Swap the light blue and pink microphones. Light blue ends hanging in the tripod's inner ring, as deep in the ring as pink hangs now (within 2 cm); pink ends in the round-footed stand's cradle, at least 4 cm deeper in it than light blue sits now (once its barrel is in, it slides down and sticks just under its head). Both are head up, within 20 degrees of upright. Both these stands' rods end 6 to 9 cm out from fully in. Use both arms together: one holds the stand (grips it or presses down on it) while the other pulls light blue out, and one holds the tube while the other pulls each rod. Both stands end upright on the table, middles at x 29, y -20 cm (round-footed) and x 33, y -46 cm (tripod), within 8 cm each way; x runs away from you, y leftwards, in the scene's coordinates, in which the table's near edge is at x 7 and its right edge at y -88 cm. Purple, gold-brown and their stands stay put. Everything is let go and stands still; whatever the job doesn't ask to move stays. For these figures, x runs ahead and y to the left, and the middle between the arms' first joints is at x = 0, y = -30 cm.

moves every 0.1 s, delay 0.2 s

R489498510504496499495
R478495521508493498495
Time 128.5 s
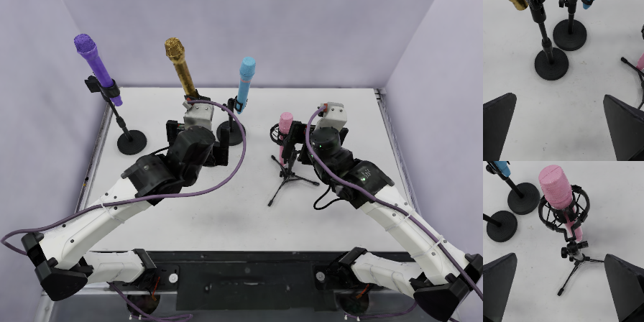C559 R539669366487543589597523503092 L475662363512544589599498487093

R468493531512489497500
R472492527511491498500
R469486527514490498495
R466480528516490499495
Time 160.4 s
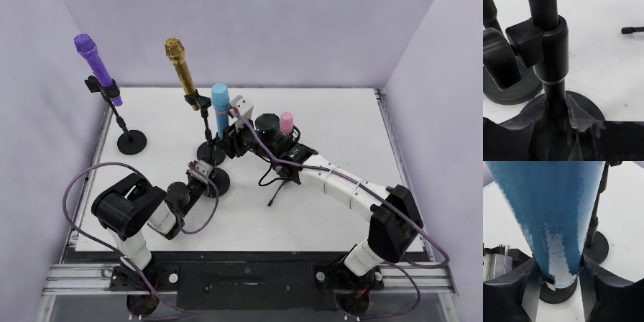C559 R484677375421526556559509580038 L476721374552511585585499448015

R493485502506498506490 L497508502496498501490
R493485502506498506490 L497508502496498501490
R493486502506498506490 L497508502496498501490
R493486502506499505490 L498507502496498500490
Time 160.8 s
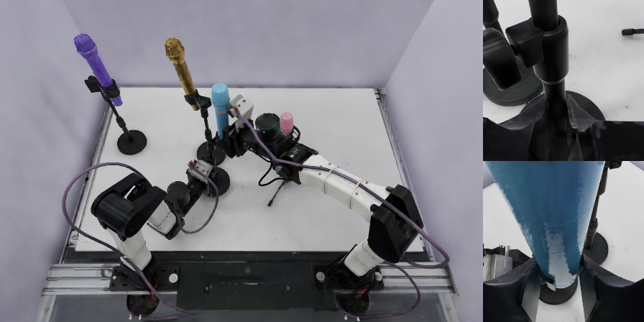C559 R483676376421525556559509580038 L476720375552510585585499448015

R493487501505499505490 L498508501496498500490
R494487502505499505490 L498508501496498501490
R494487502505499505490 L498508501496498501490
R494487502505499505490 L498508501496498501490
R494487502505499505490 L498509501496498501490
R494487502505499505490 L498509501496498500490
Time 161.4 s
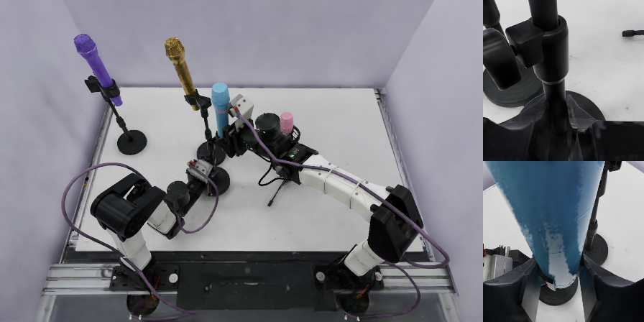C559 R483676376421525556559509580038 L476720375552510585585499448015

R494487502505499505490 L498509501496498500490
R494487502505499505490 L498509501496499501490
R494487502505499505490 L498509501496499501490
R494487502505499505490 L498509501496499501490
R494491502507499507490 L496521497492499503490
R493495503508499508490 L493533493488498506490
R493488503509499509490 L491543489484499508490
R494477504510499510490 L490548485482499509490
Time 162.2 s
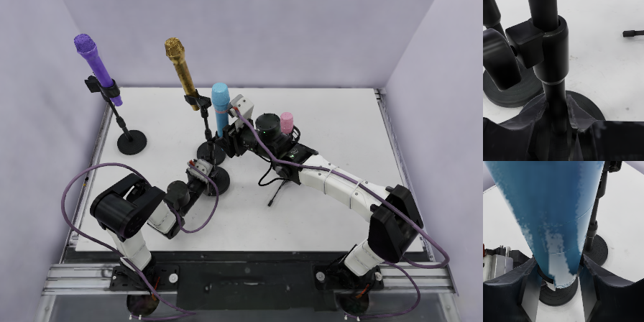C559 R483677376420523556559509580038 L476721375551512585586500448015

R495467506510500510490 L491542486484499507490
R495463506511500511490 L491541486484499507490
R496462507510500510490 L492541486485499508490
R497461507510501510490 L492540486485500508490
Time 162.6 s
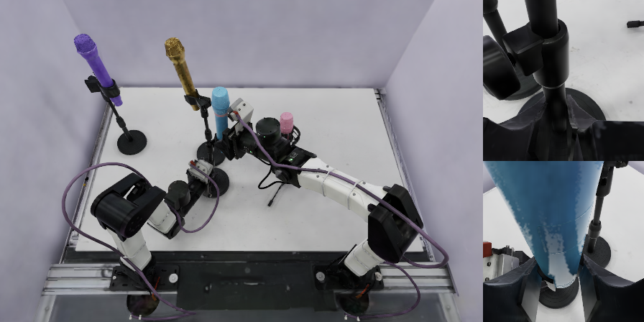C559 R482677375419521555558509581038 L475723375551514585586499449015

R497462507510501509490 L492540486485500508490
R497462507510501509490 L492540486485500508490
R497462507510501509490 L492540486485500508490
R497462507509501509490 L492540486485500508490
R497462507509501509490 L492540486485500508490
R497463507509501509490 L492540486485500508490
R498470507508501507490 L494531490488500506490
R498477506506501506490 L496524492491500504490
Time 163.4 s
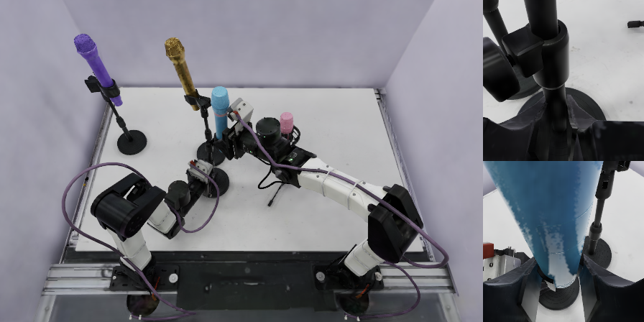C559 R482676375419520555557509582038 L475723375550514585586499449015

R499485506505501504490 L498519494493501503490
R500490506504502503490 L499514495495501502490
R500492505503502503490 L500511496496501502490
R500494506503502502490 L500508497497501501490
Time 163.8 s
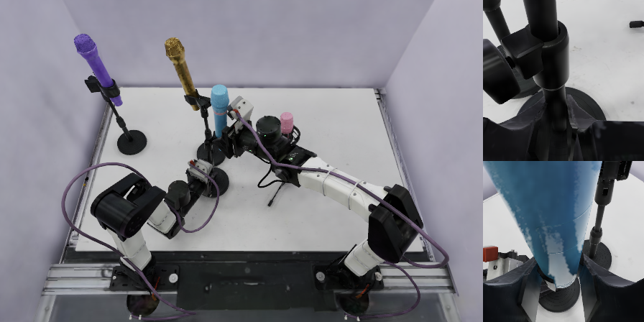C559 R481675375418519555557509582038 L475723375550515586587499450015

R501495505502502502490 L501505498498501500490
R501497505 L501502499499501500490
R501499505501502501490 L502500499500501499490
R501501505 L502498500501501499490
R501501505 L502498500
R501501505 L502498500
R501501505 L502498500
R501501505 L502498500
R501501505 L502498500
R501501505 L502498500
R501501505 L502498500
R501501505 L502498500
R501500505 L502498500
R501500505 L502498500
R501500504 L502498500
R501500504 L502498500
R500500504 L502498500
R500500504 L501498500
R500500504
R500500504
R500500504
R500492504503501502490 L498511496496500502490
R499484505505501504490 L496522493492500504490
R499477505507501506490 L494533489488500507490
R498469505509501508490 L492542485484500509490
R498462505509501509490 L491542485484500509490
R498456505510501510490 L492540485485500509490
R499456505510501510490 L492540485485500509490
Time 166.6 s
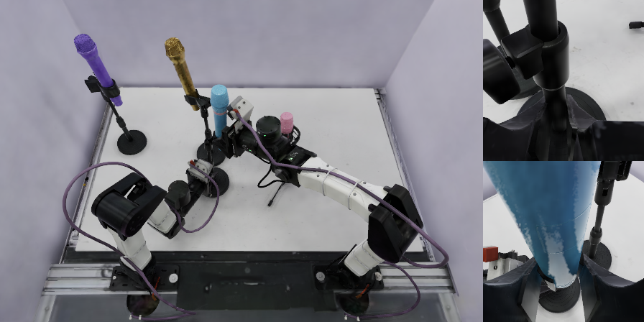C559 R481675375418519555557509582038 L475723375550514586587498450015

R498456505510501510490 L492540485485500509490
R498456505510501510490 L491540485485500509490
R498456505510501510490 L491540485485500509490
R499456505510501510490 L492540485485500509490
R498456505510501510490 L492540485485500509490
R499465505508501508490 L494531489489500507490
R499472505506501506490 L495524491491500505490
R499479504505501504490 L496519493493500504490
R500483504504501503490 L497515495495500503490
R500487504504501502490 L498512495496500503490
R500489504503501502490 L498510496496500502490
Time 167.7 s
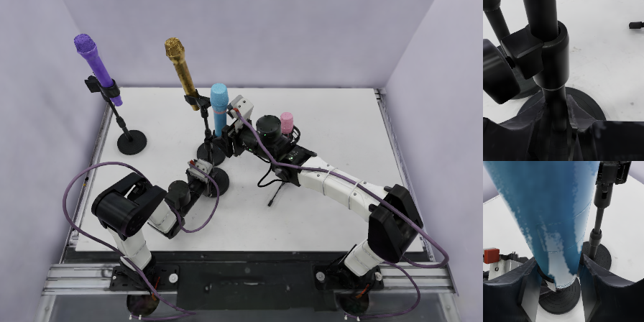C559 R481674375418518555557509582038 L475723375550514586587498450015

R500492503 L499507497497500502490
R500494503502501501490 L499504498498500501490
R500496503501501500490 L500502499499500501490
R501499503 L500499500500500500490
R501499503 L500499500
R501499503
R501499503
R500499503
R501499503
R501499503
R500499502
R500499502
R500499502
R500499502
R500499502
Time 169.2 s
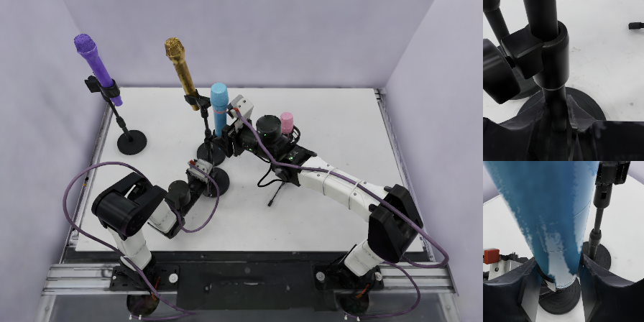C559 R481674375419518555557509581038 L475723375550514586587498450015

R500499502
R500499502
R500499502
R500499502501500499531
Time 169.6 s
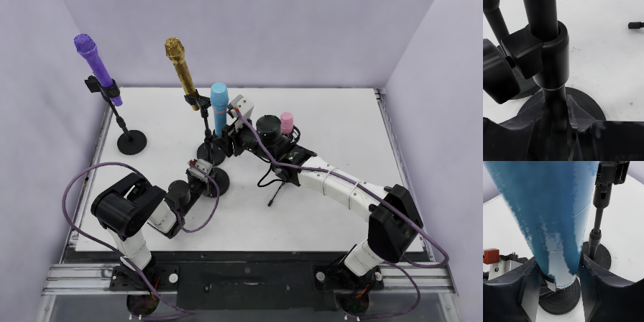C559 R481674376419518555557509581038 L475723375550514585587498450015

R500499502501500499531
R500499501501500499529
R505526499497500492500
R507560498490501483500
R506571500487501481500
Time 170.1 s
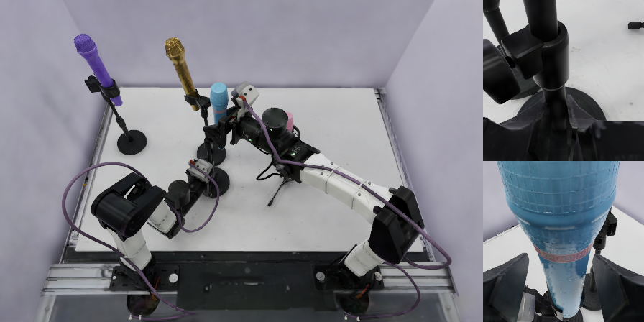C559 R479656377417499556555509583068 L475723375550515585586498450015

R506569500488501481500
R518559491488501483500
R529543483490501486500
R529527483492501490500
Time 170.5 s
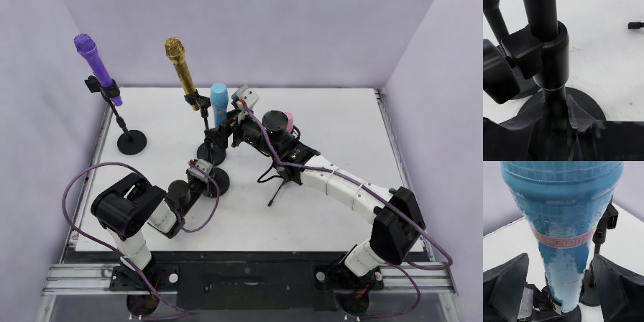C559 R480662376417504556556508583068 L475723375550515585586498450015

R532495479496501495500
R531473480
R529461481499502498500
R525455484499503497500
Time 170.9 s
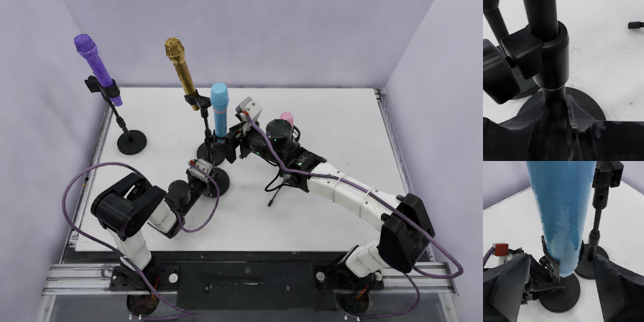C559 R486668372418512556557508582068 L475723375550515585586498450015

R519445488499504497500
R518435491500505498500
R520433491500506498500
R521436490500507497500
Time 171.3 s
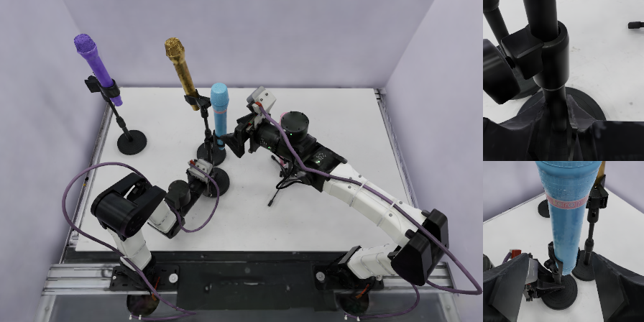C559 R491652368418508557557506582068 L475723375550515585586498450015

R517463492498506496500
R511490494495504494500
R505516497492502492500
R504522498492502492500
